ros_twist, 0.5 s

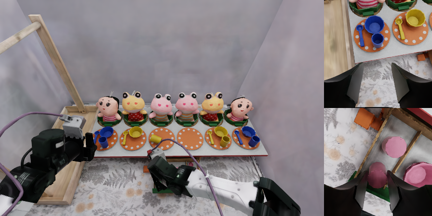R 211 -43 67, 50 28 -82, 50 -87 1, 35. L 269 246 257, 85 -14 -50, -16 -99 1, 54. Camera -68 -24 810, 70 -3 -71, -1 -100 3

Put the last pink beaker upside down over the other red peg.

right_twist: {linear: {x: 0.000, y: 0.001, z: 0.000}, angular: {x: 0.00, y: -0.01, z: 0.01}}
right_gripper: {position: 0.054}
left_twist: {linear: {x: 0.000, y: 0.000, z: 0.000}, angular: {x: 0.00, y: 0.00, z: 0.00}}
left_gripper: {position: 0.054}
